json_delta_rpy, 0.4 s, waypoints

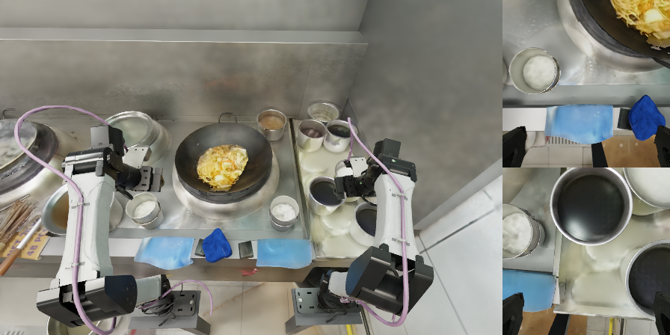R 281 -347 303, 41 1 -91, 6 -100 1, 90. L 276 299 366, 46 -2 -89, -3 -100 1, 90. Camera -128 -9 917, 64 -2 -77, -2 -100 1

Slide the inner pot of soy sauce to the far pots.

{"right": {"position": {"x": 30.1, "y": -56.6, "z": -123.7}, "rotation": {"roll": 0.3, "pitch": 4.4, "yaw": 28.8}}}
